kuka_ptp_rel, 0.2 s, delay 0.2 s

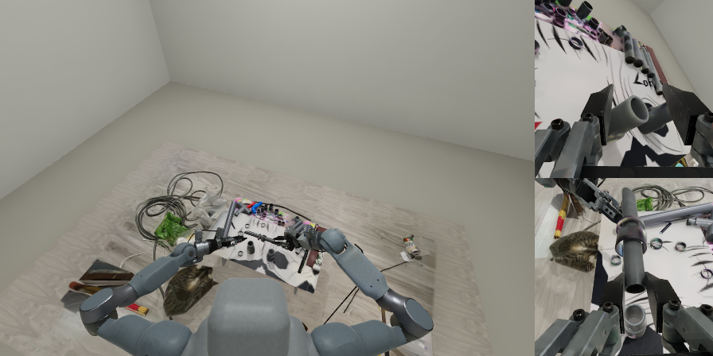R joints -17 24 -17 111 52 -35 -40, 463 -84 199, 28 77 -57, 94 -35 -1, 19. L joints 18 -28 40 -96 -100 16 24, 522 69 118, 42 -87 -28, -54 -48 69, 44. Camera -88 -18 1243, 68 -3 -74, 0 -100 3

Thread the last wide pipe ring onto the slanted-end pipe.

R: GRIP(0.0)
L: PTP_REL {A1 2.14, A2 -2.33, A3 -2.09, A4 -5.28, A5 6.53, A6 2.39, A7 -19.00}
L: GRIP(49.4)
